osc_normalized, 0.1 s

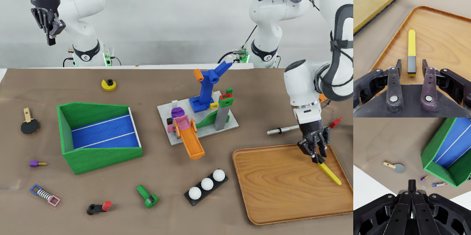R 350 -394 339, 19 -17 -97, 65 76 0, 0. L 593 487 32, 59 36 -72, 52 -86 0, 40. Camera 1030 -45 896, -58 3 -82, 2 100 2

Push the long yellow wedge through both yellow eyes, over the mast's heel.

[0.000, 0.000, 0.000, 0.000, 0.000, 0.000, 1.00, 0.000, 0.000, 0.000, 0.000, 0.000, 0.000, 1.00]
